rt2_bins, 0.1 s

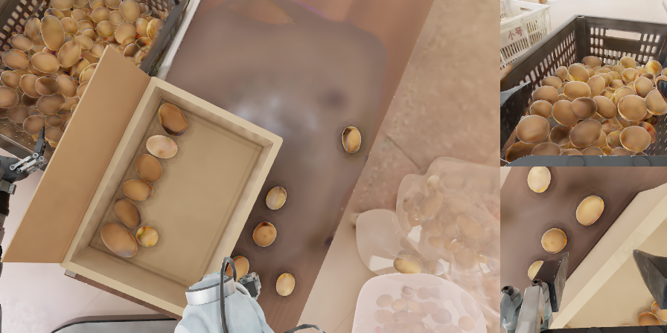R 238 -214 220, -5 -11 -99, -25 96 -9, 59. L 543 207 103, 95 -16 -27, -16 -99 0, 101. Camera 437 -155 1000, 2 -12 -99, 0 -99 12

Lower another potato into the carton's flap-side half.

0 125 118 123 125 130 118 96 128 128 128 128 128 128 0
